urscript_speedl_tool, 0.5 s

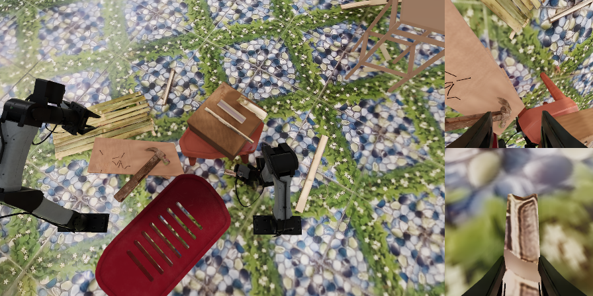R 86 1185 185, -70 70 15, 23 2 97, 29. L -480 786 324, 29 93 24, 44 -35 83, 44. Camera 1199, 0 96 27, 100 0 0

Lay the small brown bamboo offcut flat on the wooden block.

speedl(in_tool([0.026, -0.014, -0.045, -0.04, 0.02, -0.05]), a=5) # right
rq_move(255) # right
speedl(in_tool([0.000, 0.000, 0.000, 0.00, 0.00, 0.00]), a=5) # left
rq_move(137) # left
